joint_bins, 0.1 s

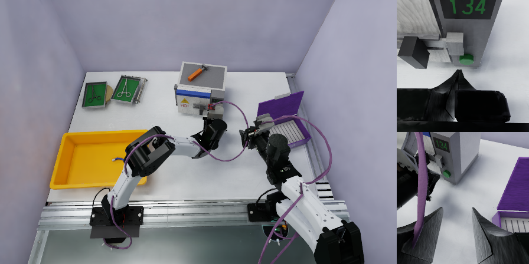R joints 16 42 16 16 -4 0, 289 -206 166, 92 34 -18, 35 -94 -1, 44. L joints -56 127 75 33 -48 -14, 406 -84 72, 97 -12 -23, -12 -99 -1, 0. Camera -168 7 956, 49 -2 -87, -3 -100 1

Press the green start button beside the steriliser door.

128 128 128 128 128 128 134 128 128 128 128 128 128 0
